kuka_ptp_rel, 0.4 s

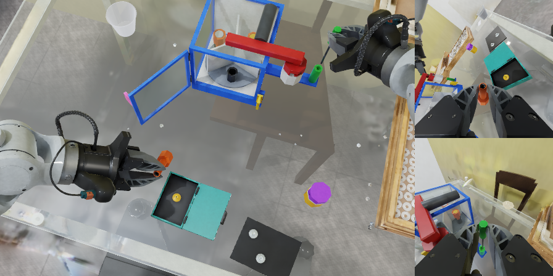R joints -35 -43 32 -76 53 26 26, 617 -143 184, 60 60 -53, 71 -70 0, 14. L joints 121 -40 -93 -125 21 -25 -46, 280 107 102, 29 -77 -57, -67 26 -69, 14. Camera 123 -42 834, 32 10 -94, 30 -95 0

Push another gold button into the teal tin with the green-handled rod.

R: PTP_REL {A1 0.00, A2 0.00, A3 0.08, A4 -0.09, A5 0.08, A6 0.20, A7 -0.01}
R: GRIP(0.0)
L: PTP_REL {A1 -9.14, A2 0.65, A3 6.24, A4 2.57, A5 -11.50, A6 10.40, A7 -9.09}
L: GRIP(0.0)
